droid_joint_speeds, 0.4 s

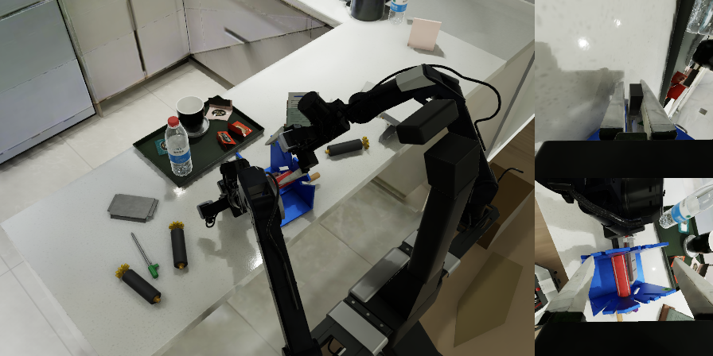R joints 43 119 -87 8 1 -39, 387 33 209, 51 53 -67, 86 -29 43, 98. L joints -26 142 -79 -21 8 -100, 510 109 28, 68 -19 -70, 70 -11 71, 18. Camera -235 649 1148, 48 -45 -75, -69 -73 0

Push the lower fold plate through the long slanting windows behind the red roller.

[0.00, 0.00, 0.00, 0.00, 0.00, 0.00, 0.00, 0.26, 0.03, 0.10, -0.22, -0.89, 0.16, 0.83]
